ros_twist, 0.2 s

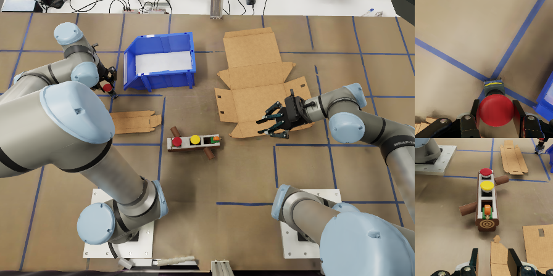R 328 -151 173, -7 76 -64, 100 9 0, 36. L 542 470 80, -1 0 -100, 50 -86 -1, 40. Camera 28 52 959, 31 -1 -95, 0 -100 1

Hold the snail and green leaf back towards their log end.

right_twist: {linear: {x: 0.000, y: 0.000, z: 0.000}, angular: {x: 0.00, y: 0.00, z: 0.00}}
right_gripper: {position: 0.035}
left_twist: {linear: {x: 0.003, y: 0.000, z: 0.097}, angular: {x: 0.00, y: 0.00, z: 0.00}}
left_gripper: {position: 0.000}
